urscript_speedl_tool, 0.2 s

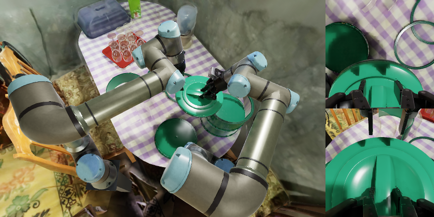R 204 797 503, -49 87 10, 20 0 98, 34. L 96 755 529, 25 97 -9, 18 4 98, 50. Camera 1071, 0 89 46, 100 0 0

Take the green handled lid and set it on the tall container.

speedl(in_tool([-0.178, 0.020, -0.091, -0.07, 0.00, 0.13]), a=5) # right
rq_move(254) # right
speedl(in_tool([0.237, 0.104, -0.041, 0.46, -0.22, -0.19]), a=5) # left
rq_move(107) # left
